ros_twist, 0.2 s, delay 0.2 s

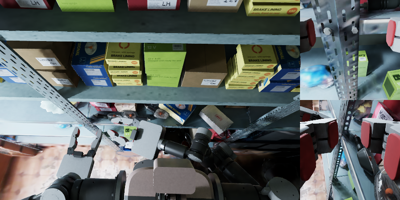R 285 255 488, 36 86 -36, 93 -29 21, 39. L 289 408 365, 95 -6 -30, -8 -100 -5, 106. Camera 44 54 1397, 39 3 -92, 3 -100 -1

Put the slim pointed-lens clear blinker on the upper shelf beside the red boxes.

right_twist: {linear: {x: 0.000, y: 0.000, z: 0.000}, angular: {x: 0.00, y: 0.00, z: 0.00}}
right_gripper: {position: 0.041}
left_twist: {linear: {x: 0.000, y: 0.000, z: 0.000}, angular: {x: 0.00, y: 0.00, z: 0.00}}
left_gripper: {position: 0.106}
